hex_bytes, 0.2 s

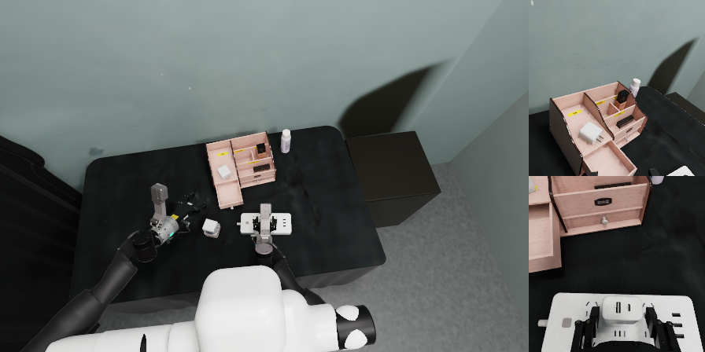R -21 1167 384, 0 67 75, 100 -1 0, 57. L -251 977 399, 47 43 77, 88 -23 -42, 62. Camera 1240, -2 89 45, 100 2 0

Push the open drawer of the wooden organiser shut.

9257EF7278098117F92258117F77CE7B077C723249
